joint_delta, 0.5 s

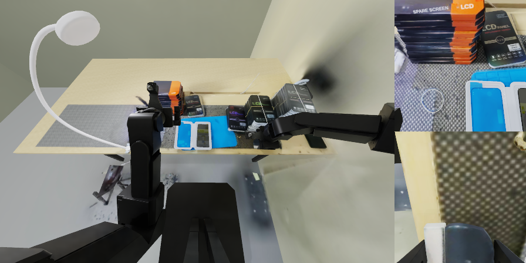R joints -62 56 104 -99 -41 27 49, 442 -280 42, 7 2 -100, 100 -4 7, 52. L joints 2 2 -8 126 -6 5 -81, 499 163 207, 74 0 -67, 0 -100 1, 99. Torso joints 26. Base. Camera 219 26 561, 49 1 -87, 1 -100 -1

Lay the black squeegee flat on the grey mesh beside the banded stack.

R504501501511505500492484 B500500500
